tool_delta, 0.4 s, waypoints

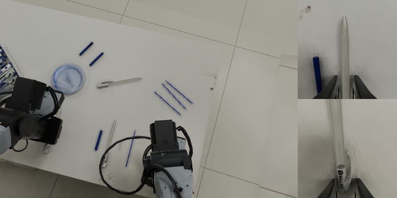R 38 797 53, 0 100 -2, 97 -1 -25, 22. L -264 793 182, 5 98 18, 97 0 -24, 18. Camera 812, 0 95 32, 100 0 0

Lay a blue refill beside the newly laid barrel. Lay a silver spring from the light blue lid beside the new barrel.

R503499496500502500499 L501501497500500500499
